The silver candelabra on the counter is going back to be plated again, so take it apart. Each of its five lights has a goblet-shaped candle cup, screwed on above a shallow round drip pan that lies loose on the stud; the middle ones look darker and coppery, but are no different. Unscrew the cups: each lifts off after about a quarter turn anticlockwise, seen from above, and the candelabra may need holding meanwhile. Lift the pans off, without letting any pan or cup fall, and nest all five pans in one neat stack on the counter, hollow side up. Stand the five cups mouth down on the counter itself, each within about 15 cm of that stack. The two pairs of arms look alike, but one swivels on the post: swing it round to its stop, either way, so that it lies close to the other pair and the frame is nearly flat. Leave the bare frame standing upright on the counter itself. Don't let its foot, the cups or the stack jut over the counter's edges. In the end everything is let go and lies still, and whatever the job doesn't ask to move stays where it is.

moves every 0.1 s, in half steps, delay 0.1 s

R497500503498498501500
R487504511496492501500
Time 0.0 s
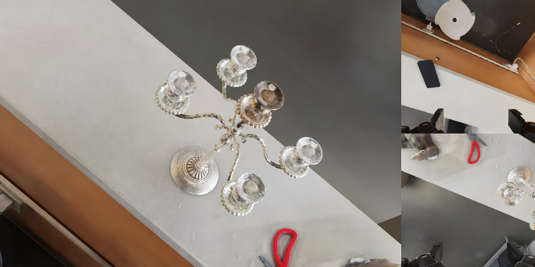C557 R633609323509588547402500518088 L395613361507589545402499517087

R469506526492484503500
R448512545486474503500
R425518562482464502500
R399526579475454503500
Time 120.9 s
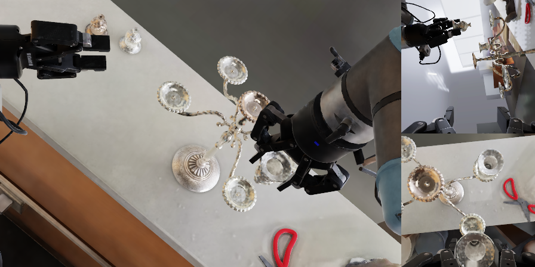C557 R577638312500600500575500434051 L518644354598486516510597522062

L442450492558472489500
L450460493546478492500
L464472494534484494500
L477482496521490494500
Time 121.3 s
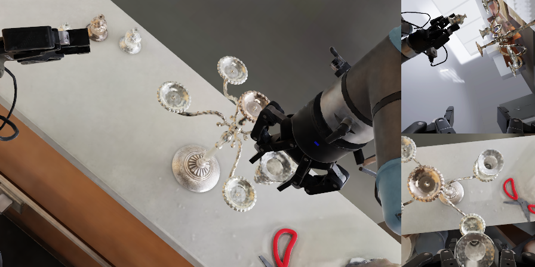C557 R577638312500600500575500434051 L510638353594476523511587547062

L486490497512494498500
L493494498506498498500
hold
hold
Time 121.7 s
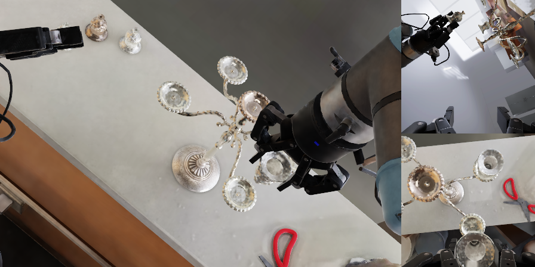C557 R577638312500600500575500434051 L508636352593473524510584554062

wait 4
R496498501
R487490511495498504490
R472480523488496509490
R453470541478492516490
R431460557470490522490
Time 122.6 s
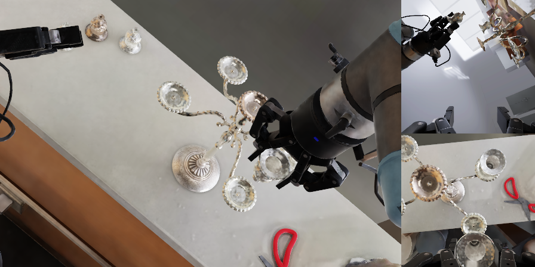C557 R576637313498600498576500435051 L508636352593473524511584554062

R412454573461488527490
R392450589454488532490
R377452600447490536490
R361456610442490538490
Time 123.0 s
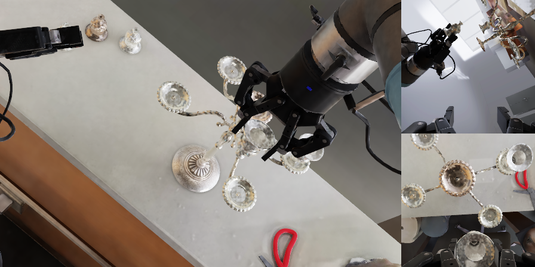C557 R566631321488598483579498438051 L508636352593473524511584554062

R351466616437492538490
R341478620435494537490
R336492617434498535490
R334506612435500532490
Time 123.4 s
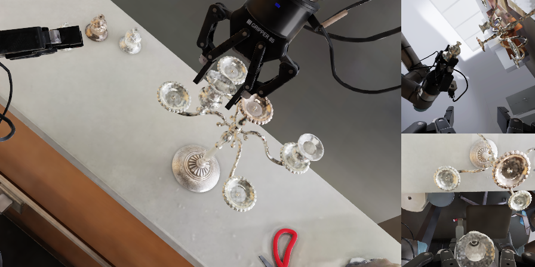C557 R549627335475587458581496442051 L508636352593473524511584554062

R338520604438502529490
R346530592441504526490
R359536579448504521490
R375538565453504517490
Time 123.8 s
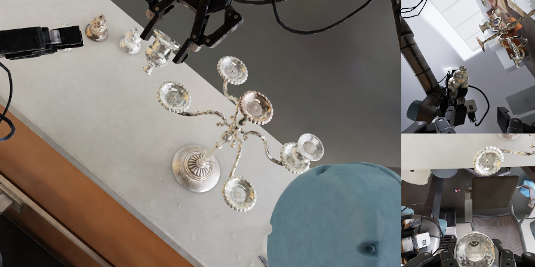C557 R530628348464569437582491443051 L508636352593473524511584554062

R397536550462504512490
R424530536473504508490
R451522522482502504490
R473514512491502503490
